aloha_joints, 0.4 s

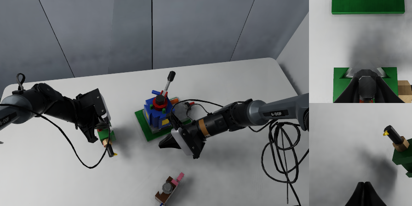R joints 24 114 -46 -88 -47 -21, 262 -13 96, 2 82 -57, 56 47 68, 0. L joints -5 107 -62 -42 45 98, 354 167 107, 12 -48 -87, -96 -27 1, 17. Camera 10 48 710, 55 -8 -83, -14 -99 0
[-0.082, 1.869, -1.076, -0.735, 0.780, 1.718, 0.17, 0.420, 1.983, -0.810, -1.543, -0.824, -0.361, 0.00]

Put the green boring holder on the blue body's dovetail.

[-0.135, 1.857, -1.148, -0.685, 0.810, 1.594, 0.00, 0.400, 1.972, -0.799, -1.522, -0.831, -0.293, 0.00]
